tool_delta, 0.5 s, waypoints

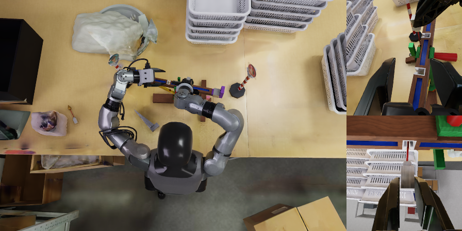R 63 1053 382, 19 70 69, -98 6 20, 15. L -41 1043 388, 91 39 13, 2 27 -96, 41. Camera 1340, 0 98 22, 100 0 0

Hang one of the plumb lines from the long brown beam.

R501500497501500501485 L500500500500500500501
